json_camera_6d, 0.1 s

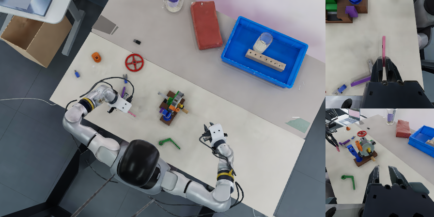R 192 72 1307, -32 -67 68, 93 -36 8, 21. L -168 10 1437, 46 44 77, -54 83 -14, 5. Camera 1468, 0 -17 -98
{"right": {"position": [0.192, 0.072, 1.307], "rotation": [-0.193, -0.653, -0.733, 0.929, -0.363, 0.079], "gripper": 0.021}, "left": {"position": [-0.168, 0.010, 1.437], "rotation": [0.702, 0.357, -0.616, -0.544, 0.827, -0.142], "gripper": 0.005}}

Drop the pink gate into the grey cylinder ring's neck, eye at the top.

{"right": {"position": [0.176, 0.064, 1.292], "rotation": [-0.250, -0.606, -0.755, 0.873, -0.478, 0.095], "gripper": 0.021}, "left": {"position": [-0.136, 0.008, 1.408], "rotation": [0.627, 0.280, -0.727, -0.526, 0.840, -0.131], "gripper": 0.000}}
